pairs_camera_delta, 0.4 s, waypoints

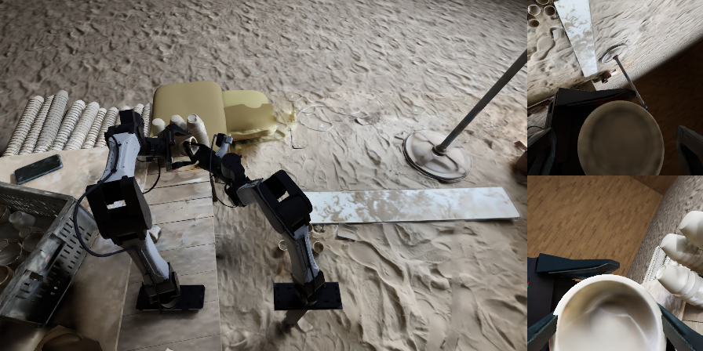R -238 -94 921, -79 -58 20, 15 13 98, 67. L -248 -87 918, 74 -1 67, -12 -98 12, 95. Camera 1427, 2 -57 -82

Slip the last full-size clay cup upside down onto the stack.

R: position x=+0 y=-1 z=-1 rotation rx=+0.1 ry=-0.1 rz=-0.1 grip=-3 | L: position x=+2 y=-2 z=+0 rotation rx=+1.7 ry=-1.8 rz=-0.5 grip=-8
